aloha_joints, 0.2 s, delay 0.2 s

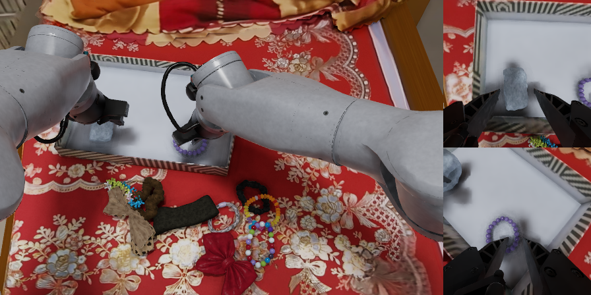R joints -10 -86 -20 -50 121 44 -24, 563 47 27, 30 16 -94, 47 -88 0, 25. L joints 174 73 -114 -45 -141 42 -6, 593 242 38, 23 -4 -97, -18 -98 0, 64. Camera 104 47 786, 49 -4 -87, -8 -100 0
[3.033, 1.274, -1.994, -0.793, -2.461, 0.725, -0.102, 0.78, -0.179, -1.507, -0.355, -0.878, 2.105, 0.764, -0.423, 0.31]

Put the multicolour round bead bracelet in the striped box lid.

[3.024, 1.272, -1.993, -0.800, -2.462, 0.727, -0.101, 0.85, -0.175, -1.507, -0.352, -0.876, 2.107, 0.769, -0.425, 0.38]
